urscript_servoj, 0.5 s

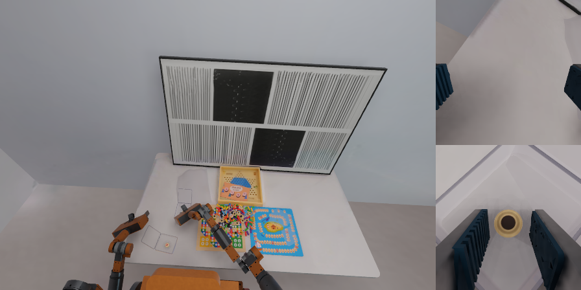R joints 140 -110 -127 -53 16 67 2, 536 144 21, 44 38 -81, 65 -76 0, 31. L joints -79 -96 100 -137 10 75 -30, 464 386 91, 78 -2 -62, 28 -89 37, 88. Camera -40 -63 1239, 70 1 -71, 5 -100 3
servoj([2.4431, -1.9206, -2.2176, -0.9178, 0.2841, 1.1746, 0.0318]) # right
rq_move(166) # right
servoj([-1.3742, -1.6676, 1.7377, -2.3918, 0.1833, 1.3069, -0.5247]) # left
rq_move(0) # left

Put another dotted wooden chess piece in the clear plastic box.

servoj([2.4937, -1.8592, -2.1210, -1.1171, 0.3062, 1.5508, 0.0512]) # right
servoj([-1.3798, -1.6644, 1.7366, -2.3937, 0.1810, 1.3132, -0.5246]) # left
